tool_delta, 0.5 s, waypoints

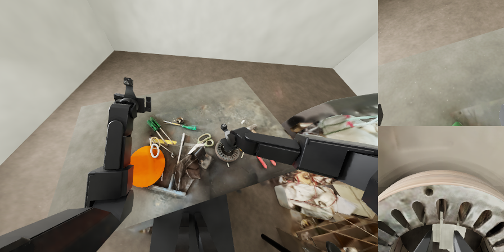R 217 583 193, -1 100 0, 95 1 32, 17. L -250 386 376, -10 50 86, 99 16 2, 99. Base. Camera 604, 0 87 50, 100 0 0

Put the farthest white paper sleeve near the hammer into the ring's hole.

R495503488499496511503 L500500500500500500499 B500500500
